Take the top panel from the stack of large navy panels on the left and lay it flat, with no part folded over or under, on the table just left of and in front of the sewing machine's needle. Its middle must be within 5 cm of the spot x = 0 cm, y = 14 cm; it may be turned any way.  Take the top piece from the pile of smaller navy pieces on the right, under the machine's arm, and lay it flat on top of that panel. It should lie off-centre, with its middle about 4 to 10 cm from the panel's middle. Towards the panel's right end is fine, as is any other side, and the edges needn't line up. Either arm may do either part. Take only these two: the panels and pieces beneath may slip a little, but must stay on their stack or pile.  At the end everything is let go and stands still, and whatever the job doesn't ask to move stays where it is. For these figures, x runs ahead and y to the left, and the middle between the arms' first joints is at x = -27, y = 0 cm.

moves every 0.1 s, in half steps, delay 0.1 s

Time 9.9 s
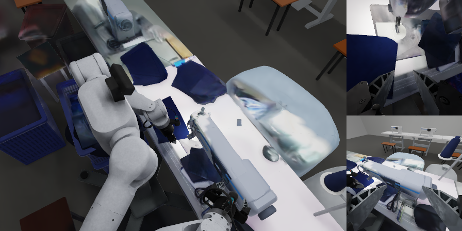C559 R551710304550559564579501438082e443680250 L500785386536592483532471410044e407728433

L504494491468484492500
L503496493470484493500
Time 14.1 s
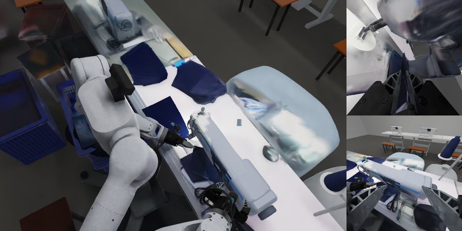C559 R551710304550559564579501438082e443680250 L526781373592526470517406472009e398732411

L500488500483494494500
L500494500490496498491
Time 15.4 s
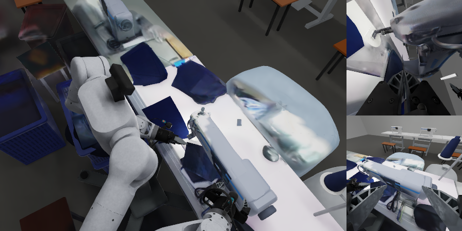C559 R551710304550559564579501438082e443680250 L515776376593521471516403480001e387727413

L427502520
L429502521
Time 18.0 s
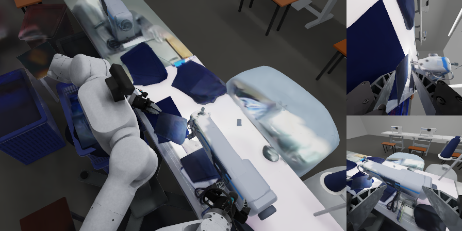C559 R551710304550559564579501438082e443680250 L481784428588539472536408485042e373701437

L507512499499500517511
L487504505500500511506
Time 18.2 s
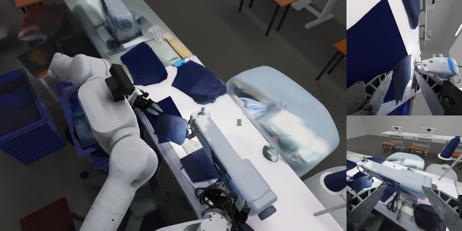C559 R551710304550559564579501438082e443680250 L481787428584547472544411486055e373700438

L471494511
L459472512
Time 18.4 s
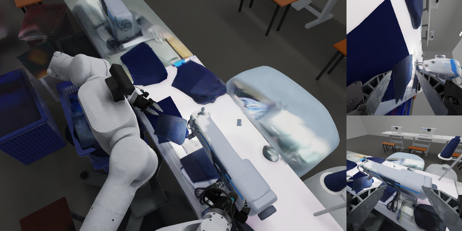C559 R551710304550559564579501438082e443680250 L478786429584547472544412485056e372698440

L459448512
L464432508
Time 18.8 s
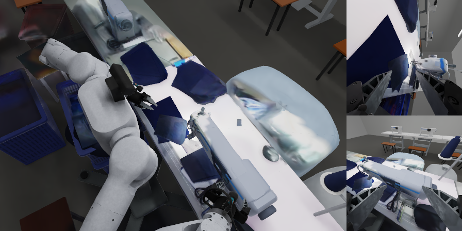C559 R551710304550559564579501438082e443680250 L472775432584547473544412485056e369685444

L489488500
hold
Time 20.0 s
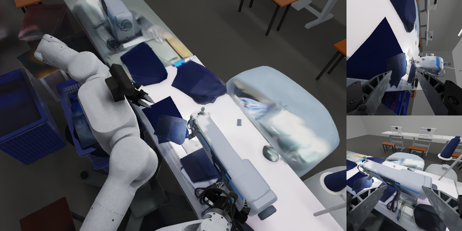C559 R551710304550559564579501438082e443680250 L470771432584547472545412485056e367680443

hold
hold
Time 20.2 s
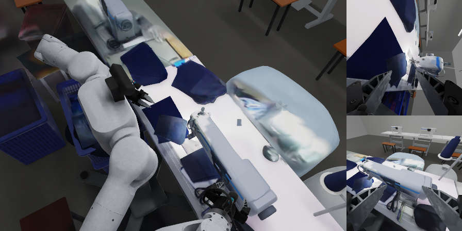C559 R551710304550559564579501438082e443680250 L470771432584547472545412485056e367680443

done
